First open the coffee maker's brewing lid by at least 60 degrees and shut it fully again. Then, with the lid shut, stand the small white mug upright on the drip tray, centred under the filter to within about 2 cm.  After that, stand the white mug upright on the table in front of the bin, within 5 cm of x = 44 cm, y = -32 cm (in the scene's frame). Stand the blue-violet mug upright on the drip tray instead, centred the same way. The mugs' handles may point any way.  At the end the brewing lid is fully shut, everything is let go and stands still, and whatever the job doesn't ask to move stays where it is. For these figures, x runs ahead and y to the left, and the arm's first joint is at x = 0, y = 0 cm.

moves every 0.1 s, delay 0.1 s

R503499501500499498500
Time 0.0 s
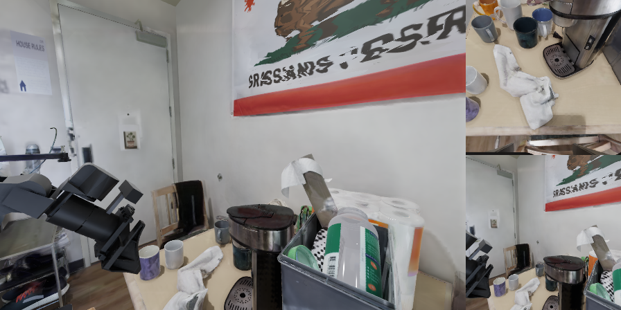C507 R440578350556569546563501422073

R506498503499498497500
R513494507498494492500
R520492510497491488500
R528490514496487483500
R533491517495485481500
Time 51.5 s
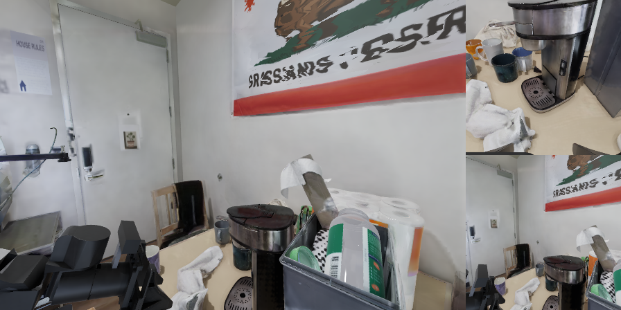C507 R455592350572536559564500423073

R443508547496489506500
R445512543496493506500
R447514541496495506500
R449517538495498506500
R451520538495500506500
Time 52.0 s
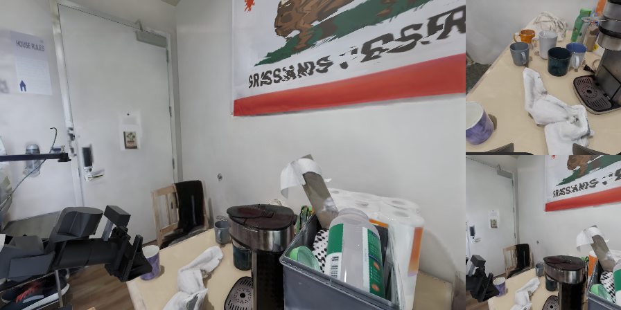C507 R431594372556541572579499439073

R453524538494501506500
R456521540495502505500
R464514541498503503500
R470507543501504502500
R485508539503505501500
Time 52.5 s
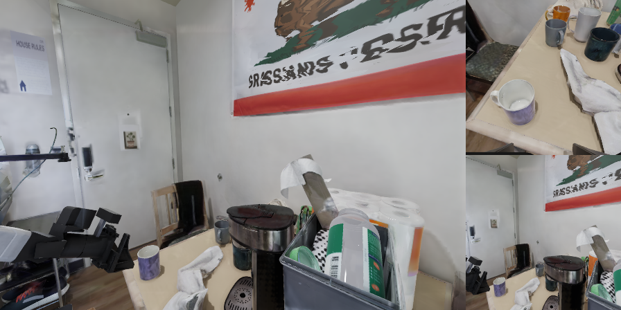C507 R411606387548551571583498445073

R496509537506505499500
R505505530508505498500
R507499525509504498500
R507489520509503499500
R504485516508503499500
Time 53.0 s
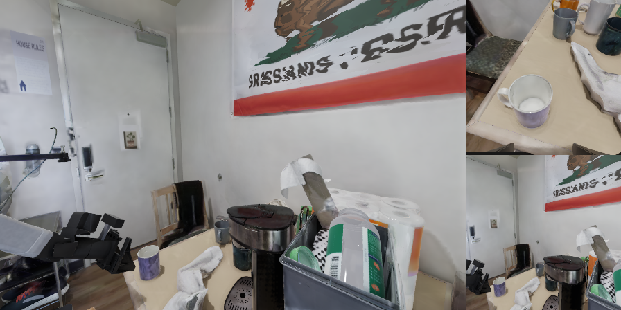C507 R408614395550552569582496443073

R503486513507502499500
R503488511506502500500
R502489511505502500500
R502490510504502500500
R502491509504501500500
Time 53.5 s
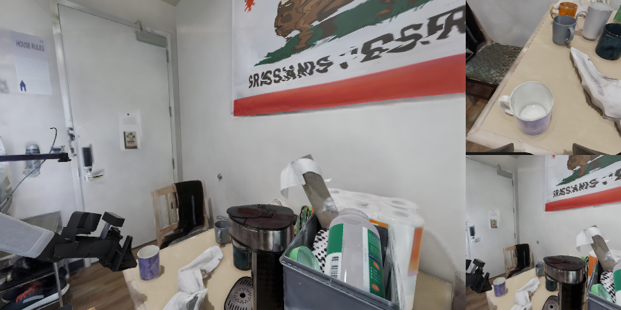C507 R408613397551549570582498442073

R500494506
R499497502
R499500500
hold
hold
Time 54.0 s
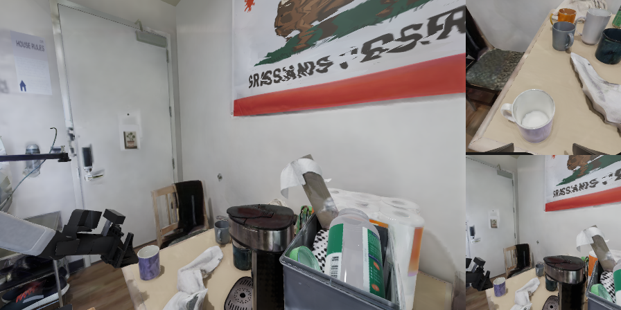C507 R409611399552547572581500442073

hold
R501503502
R501506503
R503514509501498499500
R505520513502497498500
R507525517503496498500
R507524517503495497500
R506517514503495497500
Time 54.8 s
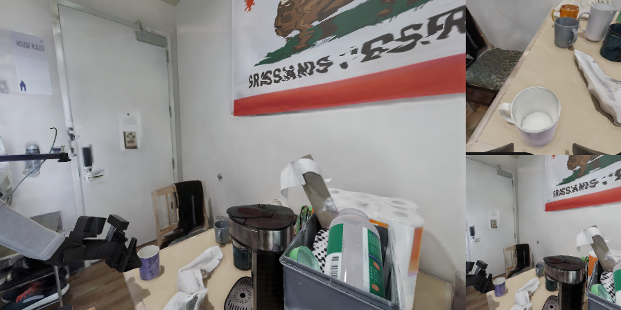C507 R410618403552546572581500442073

R507511515504495497500
R507506515505496497500
R506504513504496497500
R505502513504496497500
R505499513504496497500
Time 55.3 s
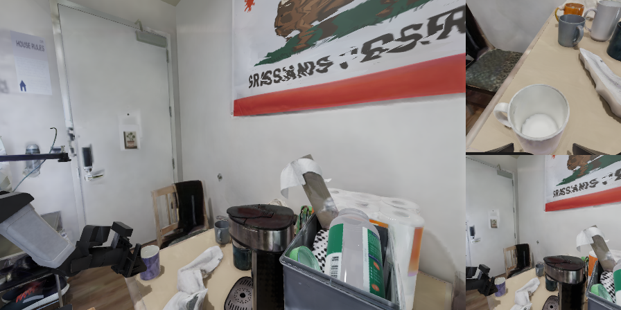C507 R411625407552543574582500443073

R505499513504496497500
R505500511503497498500
R505502510503497498500
R505502510503497498500
R504502508502497498500
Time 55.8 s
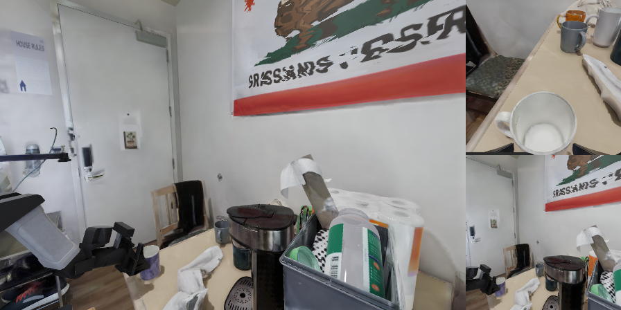C507 R412625411552538576583501444073

R504501505501497498500
R503499503500497498500
R503499503500497498500
R503499502500497499500
R503499502
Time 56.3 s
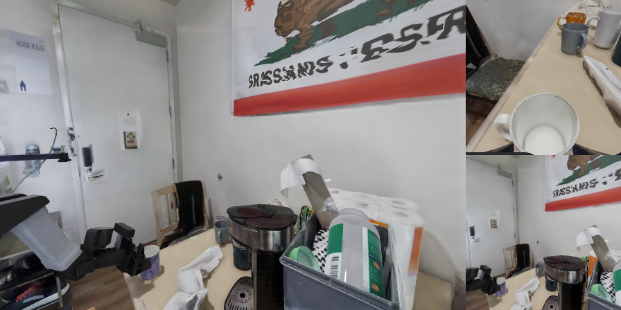C507 R413626412552537577583500444073

R502499502
hold
hold
hold
hold
